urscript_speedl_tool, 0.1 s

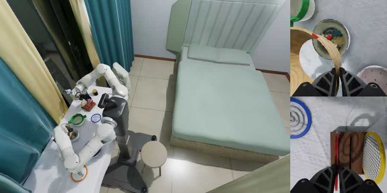R -650 1389 1060, 0 100 -1, -91 0 42, 4. L -733 1354 604, -21 95 23, 64 31 -70, 3. Camera 1519, 0 78 63, 100 0 0

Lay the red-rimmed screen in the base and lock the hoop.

speedl(in_tool([0.012, -0.002, -0.062, 0.00, 0.00, 0.00]), a=5) # right
rq_move(255) # right
speedl(in_tool([0.000, 0.000, 0.000, 0.00, 0.00, 0.00]), a=5) # left
rq_move(255) # left
